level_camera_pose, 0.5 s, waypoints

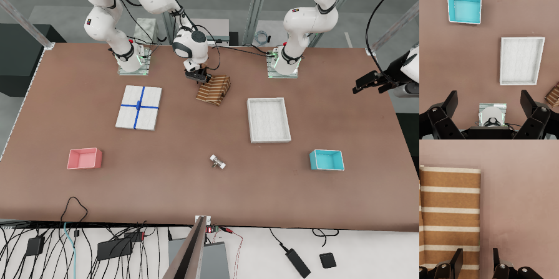R -58 999 726, -2 100 0, -95 -2 30, 40. L 546 541 356, -1 100 9, -100 -1 -2, 88. Camera 1034, 0 95 31, 100 0 0
R486750431498600500405498530040 L636635339499600509400499498088

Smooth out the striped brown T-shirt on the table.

R486753430500600500405500531040
